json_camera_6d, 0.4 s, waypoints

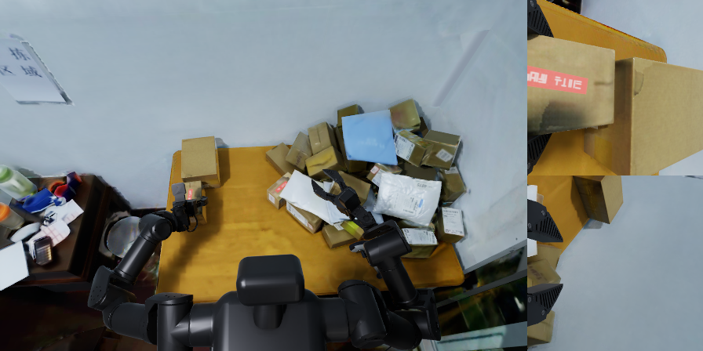R 210 7 1129, -52 -55 65, 74 -67 2, 52. L -320 110 1363, -8 -13 99, 99 -12 6, 93. Camera 1278, -1 -54 -84
{"right": {"position": [0.210, 0.007, 1.129], "rotation": [-0.426, -0.491, -0.760, 0.738, -0.675, 0.022], "gripper": 0.052}, "left": {"position": [-0.320, 0.110, 1.363], "rotation": [-0.113, -0.983, -0.142, 0.990, -0.123, 0.065], "gripper": 0.093}}

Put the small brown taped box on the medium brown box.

{"right": {"position": [0.210, 0.007, 1.129], "rotation": [-0.426, -0.490, -0.760, 0.738, -0.675, 0.022], "gripper": 0.050}, "left": {"position": [-0.315, 0.108, 1.281], "rotation": [-0.110, -0.984, -0.140, 0.991, -0.120, 0.064], "gripper": 0.108}}
